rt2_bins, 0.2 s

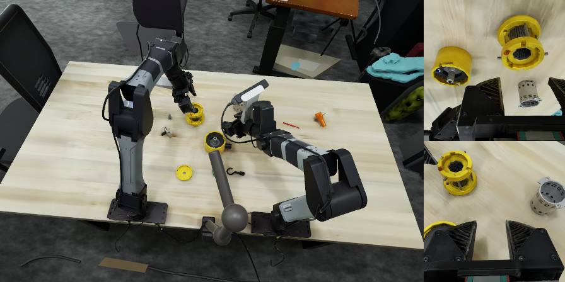R 362 -51 112, 64 53 -55, 66 -75 5, 44. L 420 109 122, 4 -32 -95, 99 13 0, 74. Camera -170 -8 846, 50 3 -87, 9 -100 2

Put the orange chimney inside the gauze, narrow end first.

0 133 109 127 115 137 117 134 128 129 128 128 128 128 53
